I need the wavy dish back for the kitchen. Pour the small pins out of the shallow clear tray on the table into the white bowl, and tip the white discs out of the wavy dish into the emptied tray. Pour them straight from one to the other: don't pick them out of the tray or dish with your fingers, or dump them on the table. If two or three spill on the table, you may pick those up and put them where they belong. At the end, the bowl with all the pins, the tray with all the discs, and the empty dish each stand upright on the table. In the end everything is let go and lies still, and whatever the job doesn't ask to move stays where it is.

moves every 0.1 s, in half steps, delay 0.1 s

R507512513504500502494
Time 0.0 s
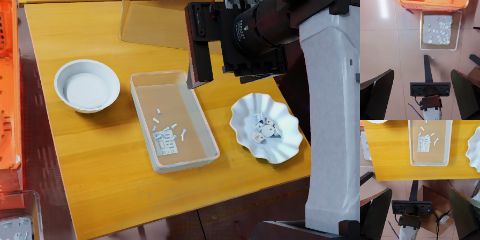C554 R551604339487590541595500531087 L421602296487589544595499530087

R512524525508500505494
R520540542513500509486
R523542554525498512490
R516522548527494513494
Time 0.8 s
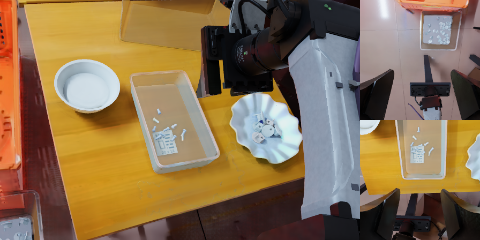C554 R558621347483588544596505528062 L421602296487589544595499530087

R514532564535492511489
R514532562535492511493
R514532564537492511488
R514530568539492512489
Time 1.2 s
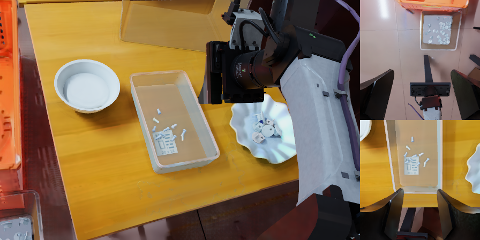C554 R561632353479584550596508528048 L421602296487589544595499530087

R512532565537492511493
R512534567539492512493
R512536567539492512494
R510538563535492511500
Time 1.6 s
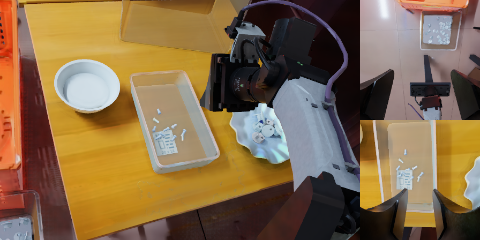C554 R564642358474577559595510529035 L421602296487589544595499530087

R509534559531492511500
R505522555531492509500
R502512548529492509500
R500504540526494506500
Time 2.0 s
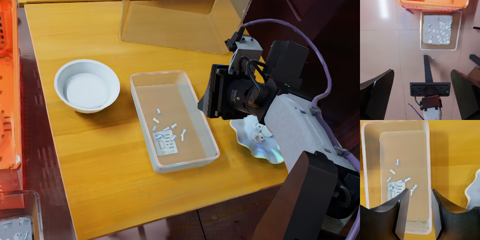C554 R566651363470570565595512530034 L421602296487589544595499530087

R501502534522494506500
R499502528520496506500
R500504524517496508500
R498506522515496507500
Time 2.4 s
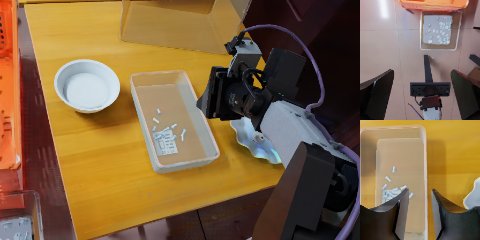C554 R566654366469565569594511532034 L421602296487589544595499530087

R498500520513496507500
R498500518511498507500
R497500516510498505500
R497500514508498505500
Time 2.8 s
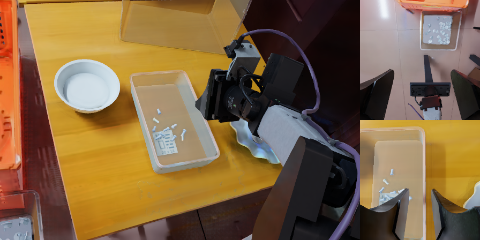C554 R566655368468562571594511533034 L421602296487589544595499530087

R497498512505498507500
R495496510505498507500
R495496510505498507500
R495494510506498505500
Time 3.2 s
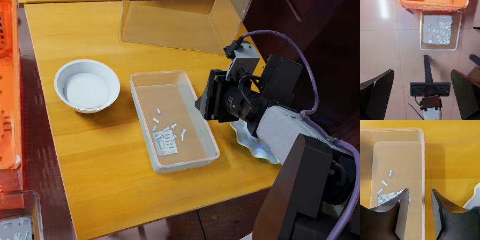C554 R566656368468562572594511533034 L421602296487589544595499530087

R495496508504498504500
R497496506
R498498504
hold
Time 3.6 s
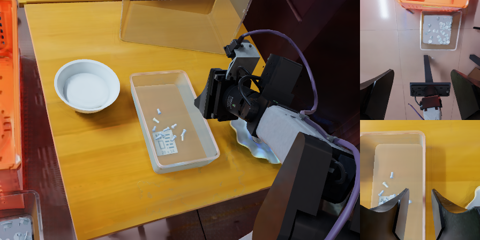C554 R566656369466560572593512534034 L421602296487589544595499530087

hold
hold
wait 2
R501518510
R502536518
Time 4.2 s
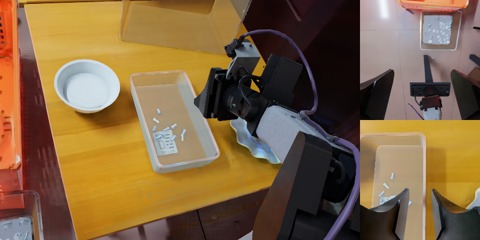C554 R566656369466560573593512534034 L421602296487589544595499530087

R498552520502502500500
R495556516
R493546511
R495534514
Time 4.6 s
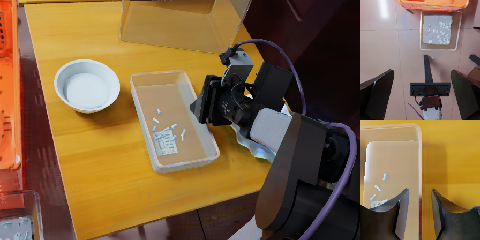C554 R566665371465561572593514533034 L421602296487589544595499530087

R495520514506500497500
R495516510
R493512507
R492510503
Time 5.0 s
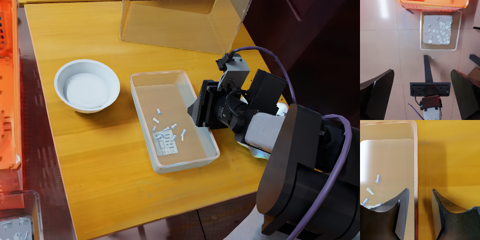C554 R566669372466559573593514533034 L421602296487589544595499530087

R492508501500500498466
R492506501500500498466
R492506499498500498484
R492506499
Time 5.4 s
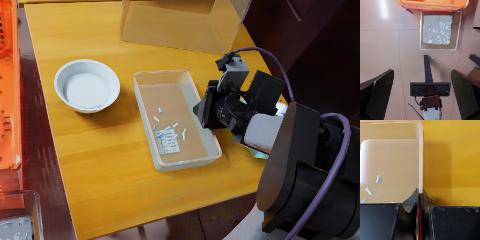C554 R566669372466558574594513533003 L421602296487589544595499530087

R492506497
R492506497
R494498497
R496490496
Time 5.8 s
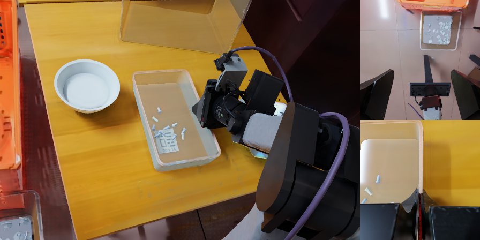C554 R565669373466558574593512533003 L421602296487589544595499530087

R498474496
R500458496
R500446496
R502434496
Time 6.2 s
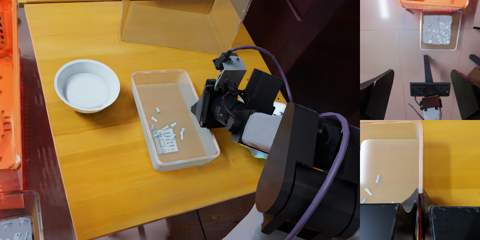C554 R565669372466559573593513533003 L421602296487589544595499530087

R504430502
R503432506
R504446504
R504456504
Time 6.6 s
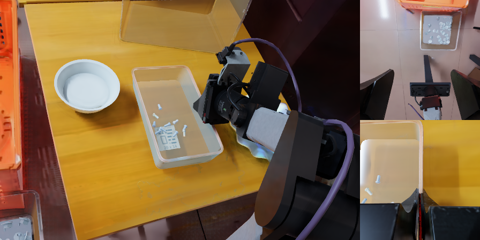C554 R565664372466560572593514533003 L421602296487589544595499530087

R504460504
R503458506506500499497
R505456509508500499497
R505456509508500499497
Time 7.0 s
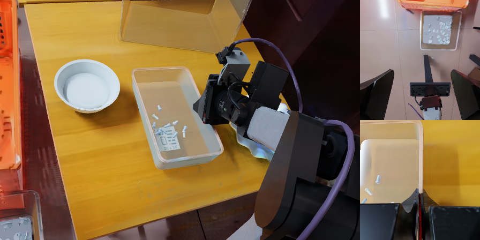C554 R565664371466561571593514533003 L421602296487589544595499530087

R505460511508500499497
R503474506
R502492500
R500504496
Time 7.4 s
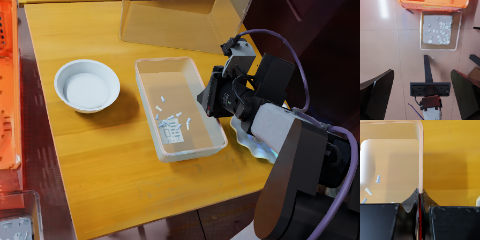C554 R565658373466559574594512533003 L421602296487589544595499530087

R500504496
hold
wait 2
R500490502495496491497
R501480506491492485497
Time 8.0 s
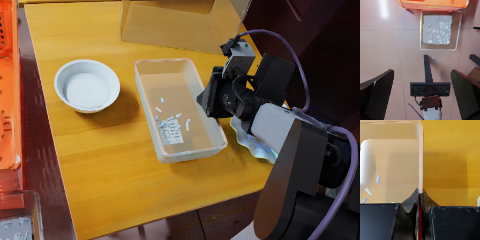C554 R565659372466559573593513533003 L421602296487589544595499530087

R503456512486488473497
R499446514482484460497
R491448505474482453497
R488460495469482449497
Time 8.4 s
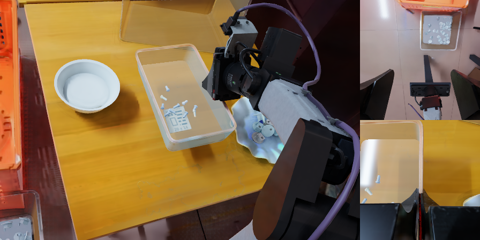C554 R565647377469564570592503538003 L421602296487589544595499530087

R487480485463484446497
R486498481459484446497
R482508478457486444497
R480504480459486442497
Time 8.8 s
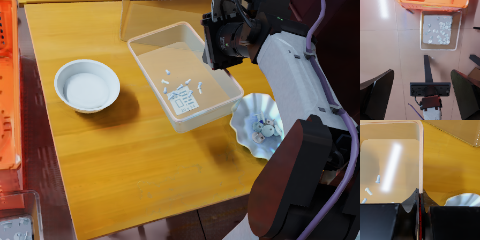C554 R559634380478575563587486547003 L421602296487589544595499530087

R476496482465486439497
R473490484470484437497
R474492482476484436497
R473494484482484434497
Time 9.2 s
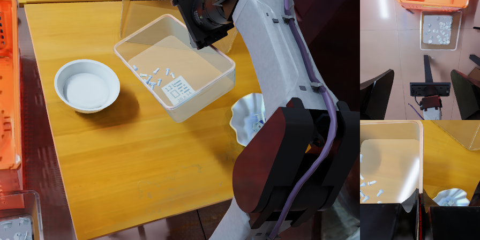C554 R549626381491583555577471557003 L421602296487589544595499530087

R474498482488484433497
R473498485494484433497
R473498487500482434497
R473496491506482434497
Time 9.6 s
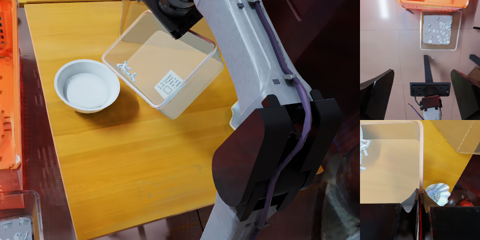C554 R539621379506584555560453565003 L421602296487589544595499530087

R472496493510482435497
R472496495514482435497
R470500497516482435497
R470498501520482436497
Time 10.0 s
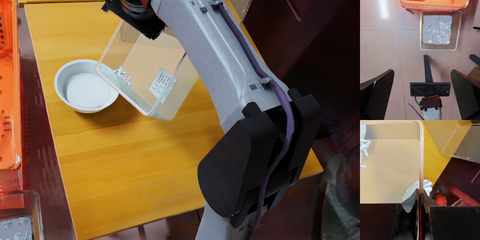C554 R530618376518577561539438568003 L421602296487589544595499530087

R465490507522482438497
R463486509522484438497
R465488511522486438497
R465498509520490438497
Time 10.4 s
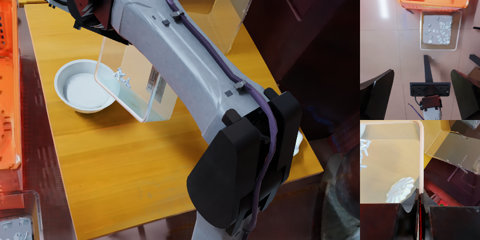C554 R522616374526567570515426565003 L421602296487589544595499530087

R463512507518492437497
R462516503516492437497
R462514499518492437497
R462512495520492438497
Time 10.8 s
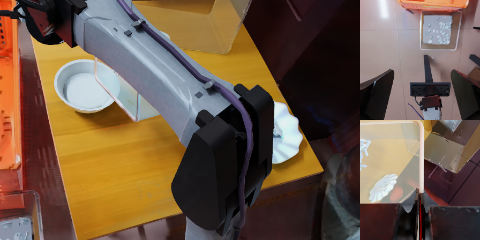C554 R514615373532555577493420560003 L421602296487589544595499530087

R465512493522492438497
R467514493521494442497
R474512496519496449497
R478510496518498455497
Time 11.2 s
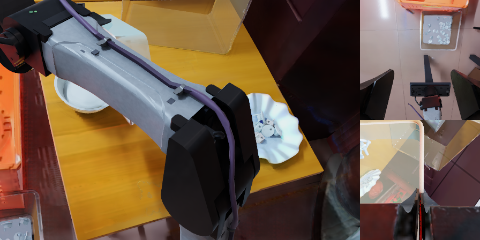C554 R507616370535542583472419552003 L421602296487589544595499530087

R484510497516500459497
R484512495516500461497
R485512493513502465497
R490514495511504469497
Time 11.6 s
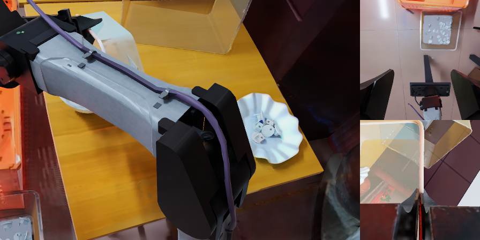C554 R504616369536534587462420547003 L421602296487589544595499530087

R491512493511504469497
R493518491511502467497
R491524489509502467497
R493518491509504471497
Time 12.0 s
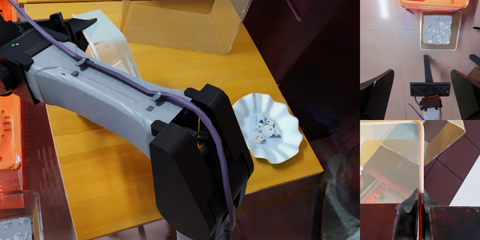C554 R502617369536528589455422543003 L421602296487589544595499530087

R497506494508506479497
R502508496508508481497
R503512494506508480497
R503512494506508480497
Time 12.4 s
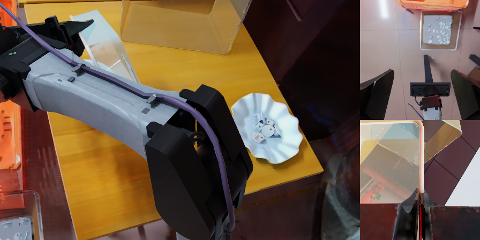C554 R501617369536526590454421541003 L421602296487589544595499530087

R503514494504506480497
R503514494504506482497
R504512496501504486497
R504504498503504490497
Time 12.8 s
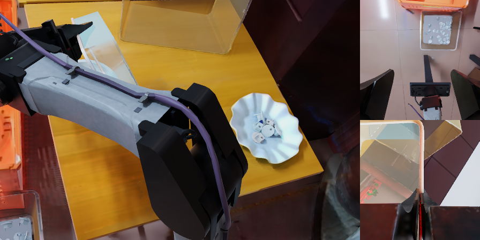C554 R501618368538523589450424541003 L421602296487589544595499530087

R504498498
R502496498
hold
hold
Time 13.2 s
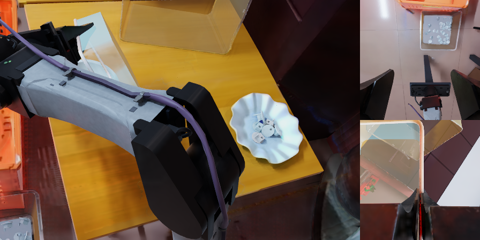C554 R501618368541520589448425541003 L421602296487589544595499530087

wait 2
R508492505495502508497
R515480509493504513497
R530466519485508527497
R546456528480512538497
